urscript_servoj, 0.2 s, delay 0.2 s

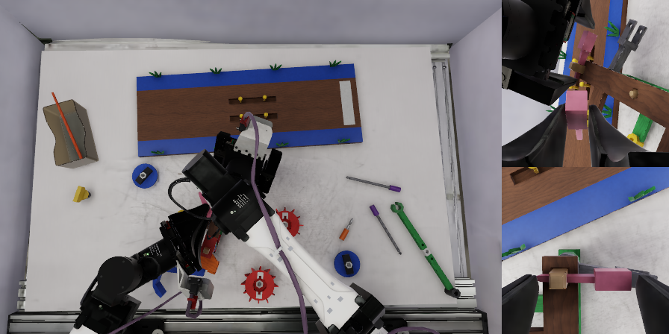R joints 45 131 127 -65 40 56, 420 -7 140, 66 -25 -71, -33 -94 3, 75. L joints -27 66 29 26 33 61, 299 79 193, 49 -86 -17, -57 -16 -81, 14. Camera 310 -6 841, 13 -1 -99, 0 -100 1
servoj([0.7872, 2.2913, 2.2130, -1.1313, 0.6942, 0.9796]) # right
rq_move(34) # right
servoj([-0.4695, 1.1457, 0.5083, 0.4462, 0.5701, 1.0592]) # left
rq_move(215) # left

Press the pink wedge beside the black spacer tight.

servoj([0.7811, 2.2742, 2.1883, -1.1163, 0.6923, 0.9970]) # right
rq_move(32) # right
rq_move(255) # left
